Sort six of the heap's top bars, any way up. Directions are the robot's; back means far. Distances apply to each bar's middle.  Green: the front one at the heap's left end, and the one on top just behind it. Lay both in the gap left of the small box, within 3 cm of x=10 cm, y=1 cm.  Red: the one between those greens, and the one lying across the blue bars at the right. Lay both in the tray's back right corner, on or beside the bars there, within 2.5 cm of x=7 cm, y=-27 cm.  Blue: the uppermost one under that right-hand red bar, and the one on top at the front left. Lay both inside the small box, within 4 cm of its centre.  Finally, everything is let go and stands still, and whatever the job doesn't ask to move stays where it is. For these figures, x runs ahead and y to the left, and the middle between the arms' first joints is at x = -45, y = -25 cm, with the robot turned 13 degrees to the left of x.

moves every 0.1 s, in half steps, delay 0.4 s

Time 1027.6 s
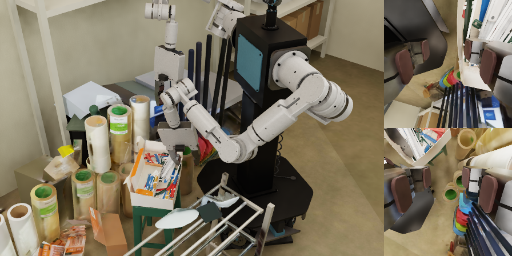C535 R472779697491599490429500570070e469655786 L498828653518593532403512519079e541748569

hold
hold
hold
hold
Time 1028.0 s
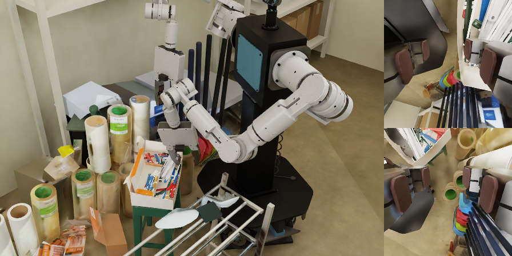C535 R472779697491599490429500570071e469655786 L498828653518593532403512519079e541748569

hold
hold
hold
hold
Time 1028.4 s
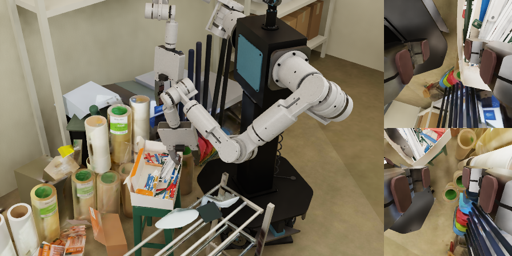C535 R472779697491599490429500570070e469655786 L498828653518593532403512519079e541748569

hold
hold
hold
hold
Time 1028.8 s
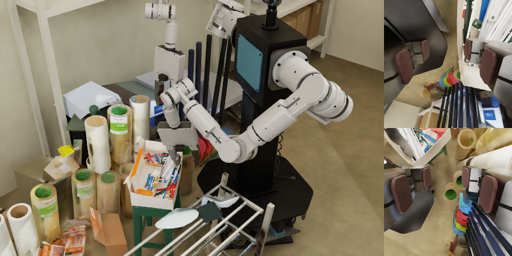C535 R472779697491599490429500570070e469655786 L498828653518593532403512519079e541748569

hold
hold
hold
hold
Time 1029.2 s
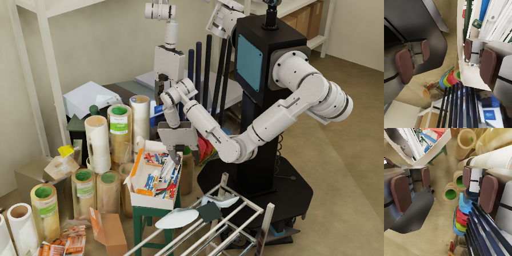C535 R472779697491599490429500570071e469655786 L498828653518593532403512519079e541748569

hold
hold
hold
hold
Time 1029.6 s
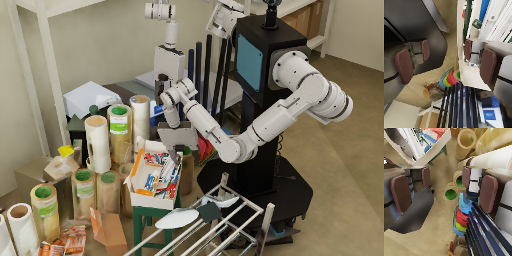C535 R472779697491599490429500570070e469655786 L498828653518593532403512519079e541748569

hold
hold
hold
hold
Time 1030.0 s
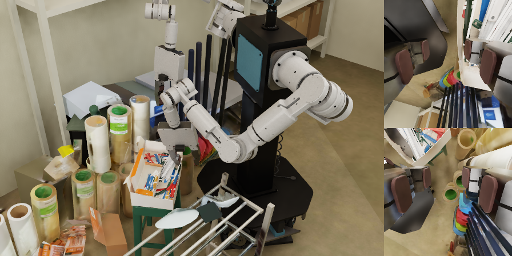C535 R472779697491599490429500570070e469655786 L498828653518593532403512519079e541748569

hold
hold
hold
hold
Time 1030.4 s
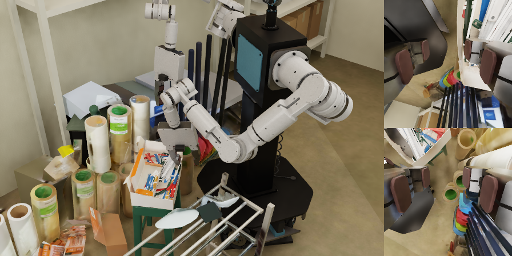C535 R472779697491599490429500570071e469655786 L498828653518593532403512519079e541748569

hold
hold
hold
hold
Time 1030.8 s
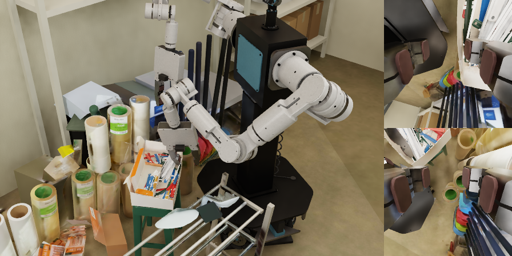C535 R472779697491599490429500570070e469655786 L498828653518593532403512519079e541748569

hold
hold
hold
hold
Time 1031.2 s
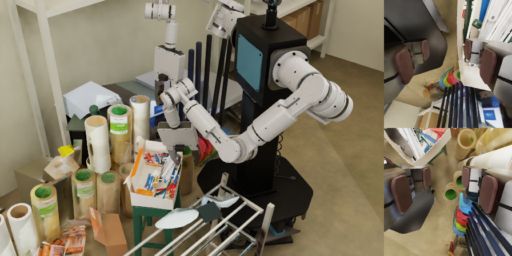C535 R472779697491599490429500570070e469655786 L498828653518593532403512519079e541748569

hold
hold
hold
hold
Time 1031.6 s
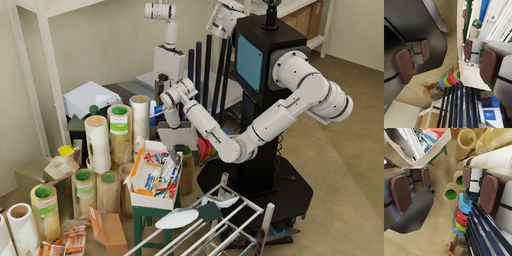C535 R472779697491599490429500570071e469655786 L498828653518593532403512519079e541748569

hold
hold
hold
hold
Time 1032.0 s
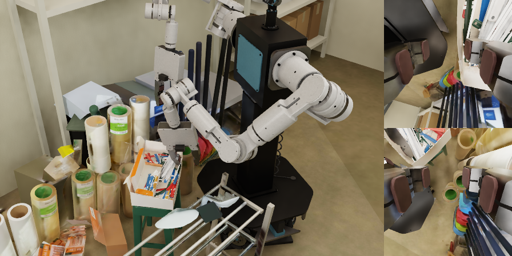C535 R472779697491599490429500570070e469655786 L498828653518593532403512519079e541748569

hold
hold
hold
hold
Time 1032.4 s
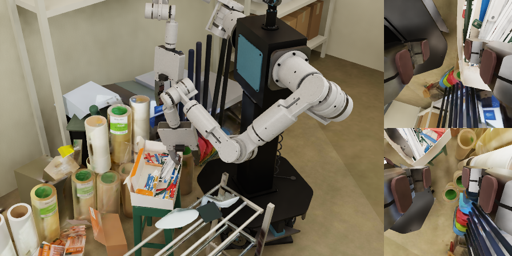C535 R472779697491599490429500570070e469655786 L498828653518593532403512519079e541748569

hold
hold
hold
hold
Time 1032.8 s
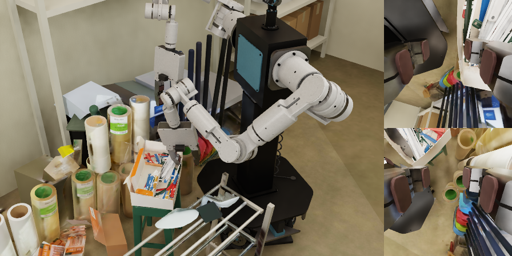C535 R472779697491599490429500570071e469655786 L498828653518593532403512519079e541748569

hold
hold
hold
hold
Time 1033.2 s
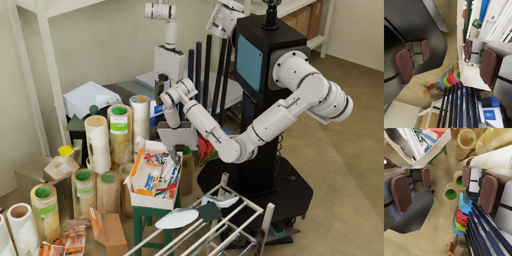C535 R472779697491599490429500570070e469655786 L498828653518593532403512519079e541748569

hold
hold
hold
hold
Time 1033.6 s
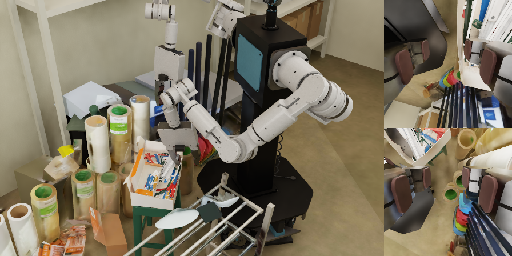C535 R472779697491599490429500570070e469655786 L498828653518593532403512519079e541748569

hold
hold
hold
hold
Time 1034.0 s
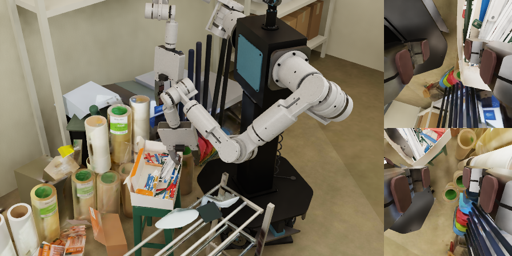C535 R472779697491599490429500570071e469655786 L498828653518593532403512519079e541748569

L501498498
L501496498
L501496498
L499496497
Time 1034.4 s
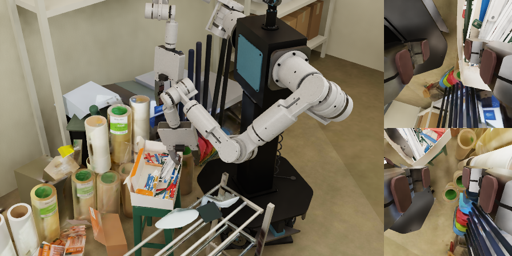C535 R472779697491599490429500570070e469655786 L498828653518593532403512519079e541748569

L499496497
hold
L501498496
L502500494
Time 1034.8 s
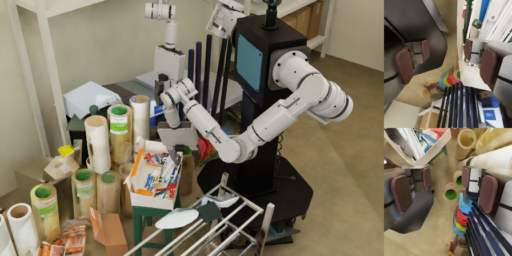C535 R472779697491599490429500570070e469655786 L498828653518593532403512519080e541748569

L500500494
L499500496
L499500496
L499500496
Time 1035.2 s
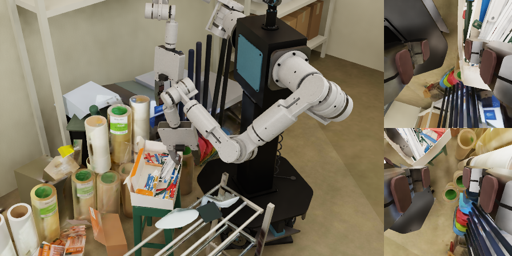C535 R472779697491599490429500570071e469655786 L499827652518593531403512520080e541748569

L499498496
L502498494
hold
L499502496
